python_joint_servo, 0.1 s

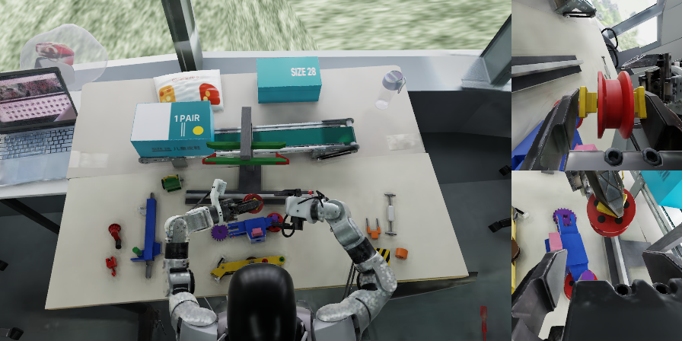R joints -45 -48 19 -8 25 23 57, 314 -43 130, 26 82 -51, 95 -13 28, 71. L joints -47 31 0 17 -86 72 -9, 338 16 126, 32 -92 -22, -39 -34 86, 50. Camera -30 8 1063, 45 0 -90, -3 -100 -2
right.servo_j([-0.783, -0.842, 0.331, -0.144, 0.428, 0.396, 0.987])
right.gripper.move(0.071)
left.servo_j([-0.829, 0.548, 0.006, 0.299, -1.503, 1.261, -0.161])
left.gripper.move(0.050)

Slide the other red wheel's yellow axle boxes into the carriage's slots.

right.servo_j([-0.965, -0.869, 0.458, -0.232, 0.396, 0.676, 1.002])
left.servo_j([-0.821, 0.604, 0.009, 0.344, -1.460, 1.253, -0.252])
left.gripper.move(0.007)
